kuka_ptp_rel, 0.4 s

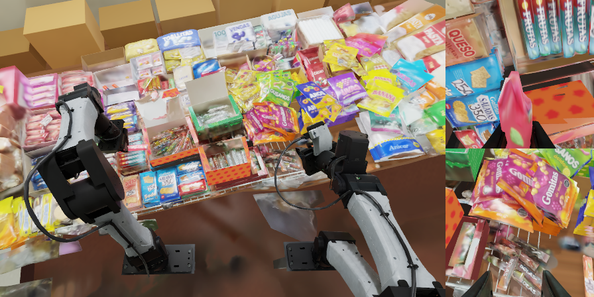R joints -4 55 31 -18 -20 -20, 291 -203 240, 72 29 -64, 40 -92 3, 35. L joints 23 108 87 -70 6 -68, 328 359 205, 3 -10 -99, 100 1 2, 18. Camera -44 38 922, 45 1 -89, -2 -100 -2

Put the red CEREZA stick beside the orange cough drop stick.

R: PTP_REL {A1 23.22, A2 7.42, A3 8.84, A4 1.80, A5 0.66, A6 1.47}
R: GRIP(36.0)
L: PTP_REL {A1 -19.17, A2 -4.07, A3 -1.68, A4 -4.45, A5 0.54, A6 -8.11}
L: GRIP(0.0)
